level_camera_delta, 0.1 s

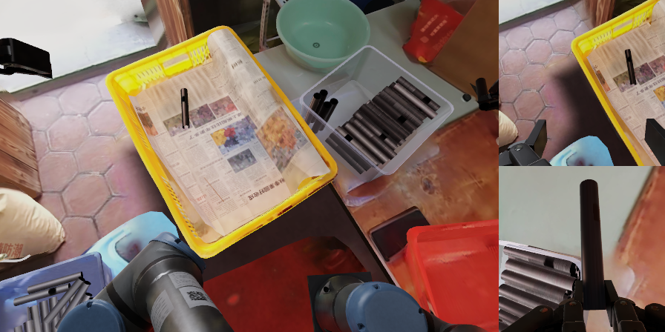R 593 553 404, -15 92 37, 75 35 -56, 21. L -321 334 281, -5 87 48, 100 2 6, 88. Camera 760, 3 92 38, 100 -3 0

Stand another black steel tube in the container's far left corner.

R452453516486512528479
